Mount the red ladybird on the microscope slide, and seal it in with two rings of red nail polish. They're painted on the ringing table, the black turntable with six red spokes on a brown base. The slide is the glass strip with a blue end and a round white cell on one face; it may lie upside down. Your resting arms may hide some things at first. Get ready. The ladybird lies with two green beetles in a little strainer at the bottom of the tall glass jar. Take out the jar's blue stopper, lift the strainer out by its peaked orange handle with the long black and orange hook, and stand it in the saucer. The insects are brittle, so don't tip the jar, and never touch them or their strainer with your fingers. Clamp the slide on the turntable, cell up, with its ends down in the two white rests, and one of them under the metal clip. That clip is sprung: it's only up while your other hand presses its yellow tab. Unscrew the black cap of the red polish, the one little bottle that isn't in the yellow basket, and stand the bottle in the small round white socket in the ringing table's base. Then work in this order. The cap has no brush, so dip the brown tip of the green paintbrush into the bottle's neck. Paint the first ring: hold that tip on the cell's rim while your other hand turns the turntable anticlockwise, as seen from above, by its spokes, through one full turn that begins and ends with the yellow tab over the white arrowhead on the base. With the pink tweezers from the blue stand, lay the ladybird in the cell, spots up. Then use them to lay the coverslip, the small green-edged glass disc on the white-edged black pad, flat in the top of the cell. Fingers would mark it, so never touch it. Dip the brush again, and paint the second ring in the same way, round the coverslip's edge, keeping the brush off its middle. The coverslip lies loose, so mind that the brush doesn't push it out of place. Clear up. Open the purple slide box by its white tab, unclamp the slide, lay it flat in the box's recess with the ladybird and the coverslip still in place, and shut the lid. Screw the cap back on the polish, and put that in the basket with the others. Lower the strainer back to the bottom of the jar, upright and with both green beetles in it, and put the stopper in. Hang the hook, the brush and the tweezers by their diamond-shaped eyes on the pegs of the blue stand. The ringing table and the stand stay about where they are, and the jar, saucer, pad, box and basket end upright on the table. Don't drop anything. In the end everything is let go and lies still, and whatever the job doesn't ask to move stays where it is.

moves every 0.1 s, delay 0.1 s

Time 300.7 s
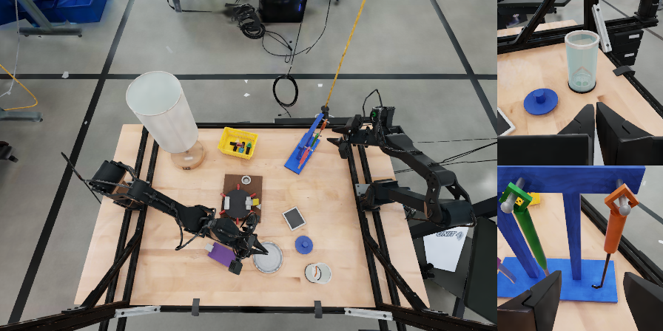C565 R578700371427557539548502587044 L512696264585541468465499406000

R493507470497490498500
R490509465497489497500
R490508464497489497500
R491508465497489496500
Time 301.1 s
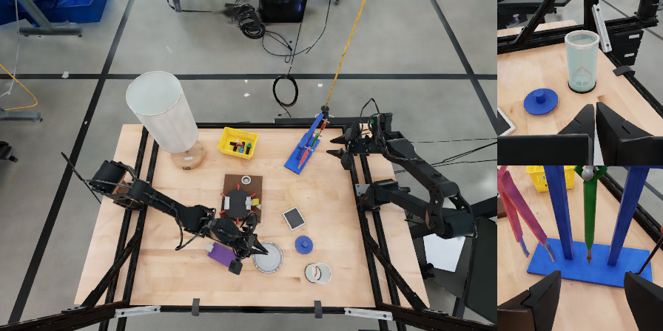C565 R574702358425560526536504593044 L512696264585541468465499406000

R491508466498489496500
R491508466498489497500
R491508467498489497500
R492507468498490496500
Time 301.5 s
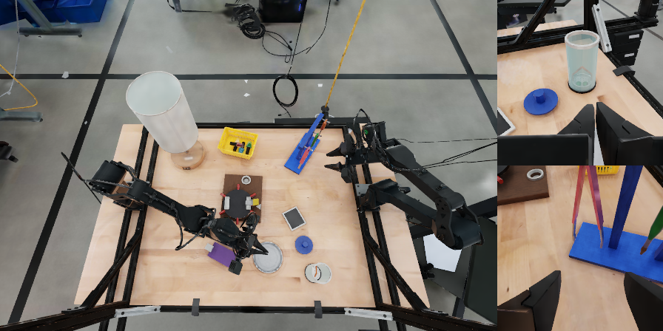C565 R571705344425565512521505598044 L512696264585541468465499406000

R492508468498490496500
R492508467499490497500
R491508467499490497500
R491508466500489496500
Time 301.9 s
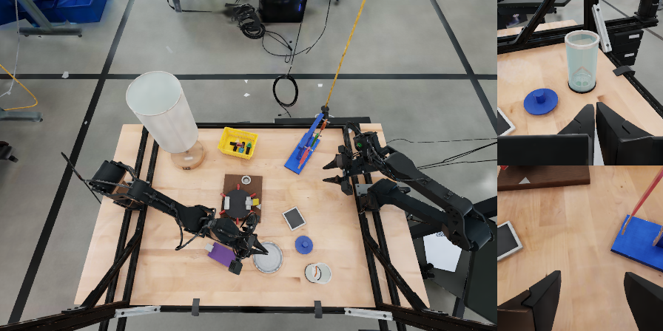C565 R568708331427568501507506600044 L512696264585541468465499406000

R491509465500489496500
R492508465500489497500
R492508466500490497500
R492507468501490497500
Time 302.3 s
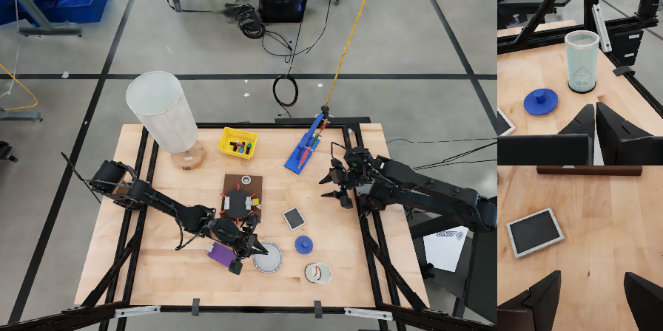C565 R565711317431572489491506599044 L512696264586541468465499406000

R491506468502490498500
R492507469501491498500
R492507469501491498500
R492507468501490498500
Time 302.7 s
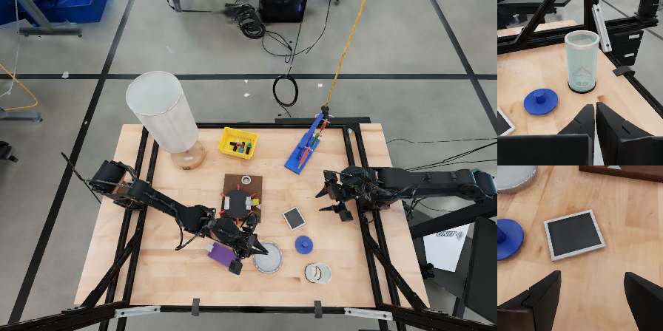C565 R561713305434573482478504597044 L512696264586541468465499406000

R491507467502489499500
R491507466502489499500
R491507466502490499500
R494504479501494499500
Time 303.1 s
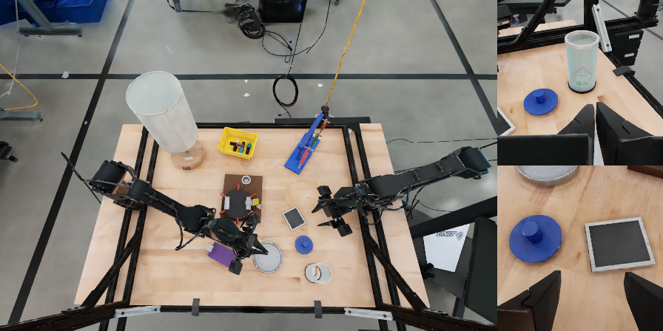C565 R558717291441576474463503593044 L512696264585541468465499406000

R495503482501495500500
R495504480501494500500
R495504479501494500500
R496503488500496500500
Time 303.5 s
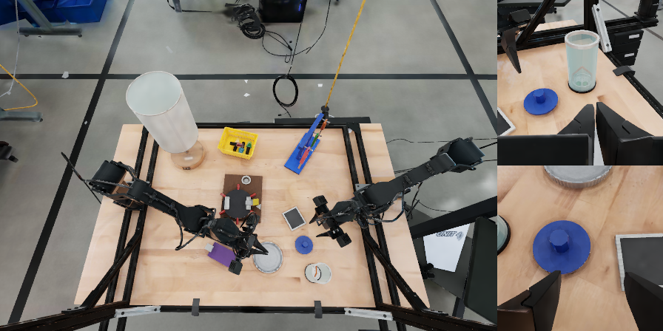C565 R556718284443576471456501590044 L512696264585541468465499406000

R497502490500497500500
R497502490501497500500
R498502489501497500500
R498502492500498500500
